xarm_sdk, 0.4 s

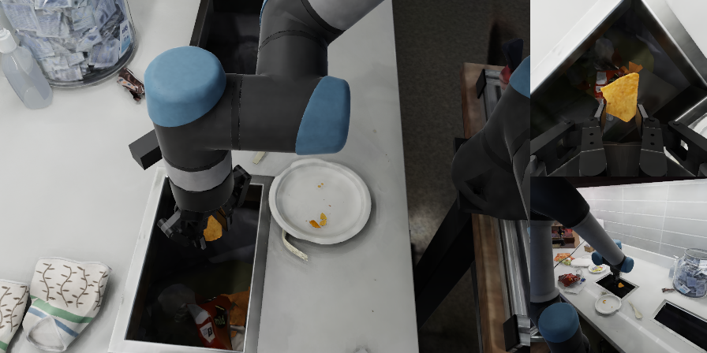R 422 170 30, 0 0 -100, -64 -77 0, 35. Camera 297 491 652, 8 -56 -83, -99 -15 0
arm.set_servo_cartesian([421.6, 170.3, 29.6, 179.8, 0.1, -39.5])
arm.set_gripper_position(348)

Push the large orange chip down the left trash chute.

arm.set_servo_cartesian([421.6, 170.5, 35.8, 180.0, 0.0, -39.5])
arm.set_gripper_position(458)
